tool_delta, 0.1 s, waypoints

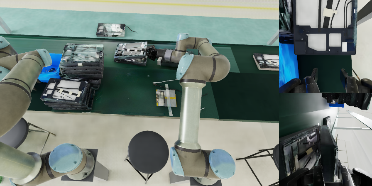R 52 848 884, -91 18 38, -19 -98 3, 29. L -585 781 524, 0 100 0, -11 0 -99, 49. Camera 927, 2 85 52, 100 -2 0

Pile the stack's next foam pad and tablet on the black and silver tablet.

R501497501505500501519 L500500500500500500501
